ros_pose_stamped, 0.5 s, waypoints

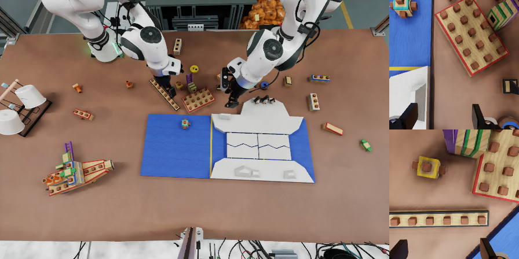R 326 -129 99, 1 0 -100, 76 65 1, 89. L 388 170 130, -3 -28 -96, -100 6 2, 70. Camera 826 30 936, -33 -2 -94, 0 100 -2
right_pose: {position: {x: 0.3260, y: -0.1289, z: 0.0990}, orientation: {x: 0.419, y: 0.908, z: 0.002, w: 0.007}}
right_gripper: {position: 0.0886}
left_pose: {position: {x: 0.3883, y: 0.1700, z: 0.1297}, orientation: {x: 0.680, y: -0.720, z: 0.090, w: 0.109}}
left_gripper: {position: 0.0695}

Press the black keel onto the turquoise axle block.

right_pose: {position: {x: 0.3261, y: -0.1287, z: 0.0973}, orientation: {x: 0.419, y: 0.908, z: -0.002, w: 0.005}}
right_gripper: {position: 0.0893}
left_pose: {position: {x: 0.3361, y: 0.2746, z: 0.1728}, orientation: {x: 0.696, y: -0.718, z: -0.002, w: 0.000}}
left_gripper: {position: 0.0703}
